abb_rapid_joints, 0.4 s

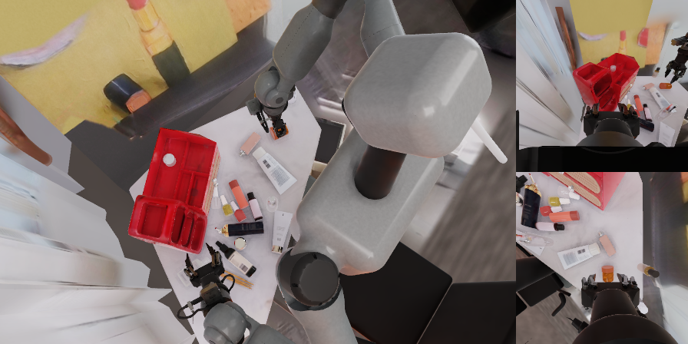R joints 48 59 -120 114 113 -40 15, 323 -177 92, -6 -5 -100, 86 -52 -2, 69. L joints 127 -61 -74 -137 -26 29 34, 261 304 219, 68 -33 -65, -43 -90 0, 60. Camera 59 294 1422, 16 -22 -96, -81 -59 0
T_ROB_R: MoveAbsJ [48.5,59.1,-120.0,114.4,112.8,-40.3,14.8], vmax, fine, tool0;
T_ROB_R: g_MoveTo 68.9;
T_ROB_L: MoveAbsJ [126.8,-61.3,-73.9,-137.4,-26.0,29.3,33.8], vmax, fine, tool0;
T_ROB_L: g_MoveTo 59.9;

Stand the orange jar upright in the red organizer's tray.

T_ROB_R: MoveAbsJ [48.9,75.8,-124.9,106.9,122.9,-41.0,11.4], vmax, fine, tool0;
T_ROB_R: g_MoveTo 70.2;
T_ROB_L: g_MoveTo 58.9;
